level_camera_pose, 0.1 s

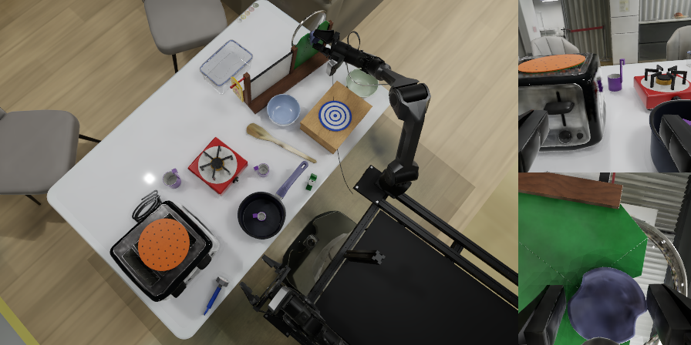R 216 980 761, -86 5 51, -13 -98 -12, 59. L -13 977 -64, -76 4 65, 65 12 75, 87. Camera 1154, 0 97 25, 100 0 0
R554745440414505551487402488059 L497744234424504565565512575087

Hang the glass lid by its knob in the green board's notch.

R554746440414505551487401489018
